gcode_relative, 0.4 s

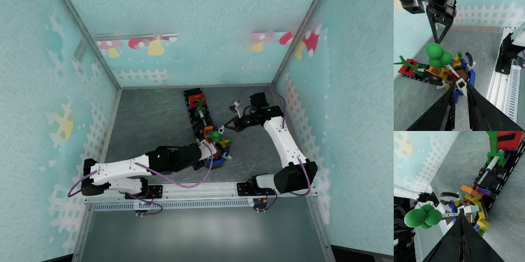R 261 -140 245, 15 76 -64, 61 -58 -54, 0. L 122 -36 263, 47 -66 -59, -88 -43 -21, 19. Camera -148 6 953, 48 0 -88, -2 -100 -1

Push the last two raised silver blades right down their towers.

T1 G91 G1 X1.0 Y1.5 Z-2.5 A0.0 B0.0 C0.3 S0.0
T2 G91 G1 X-4.0 Y-2.8 Z-22.9 A-6.1 B0.8 C6.7 S18.8
